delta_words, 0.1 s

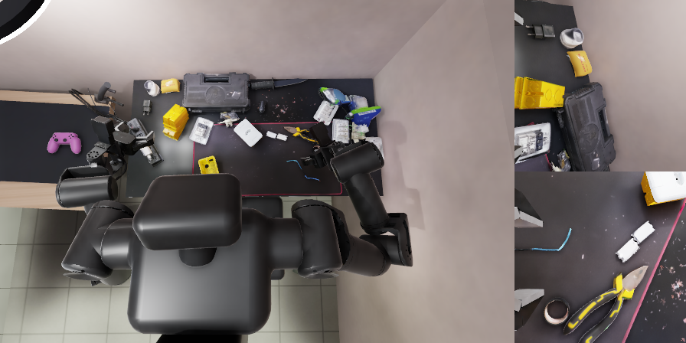R 220 864 190, -25 95 21, 85 11 51, 65. L -427 752 277, 22 57 79, 96 2 -29, 107. Camera 984, 0 99 15, 100 0 0

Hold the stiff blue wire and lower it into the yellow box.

R right 5 down 20 near 22 tipnear 4 ccw 2 tipright 5 close 7
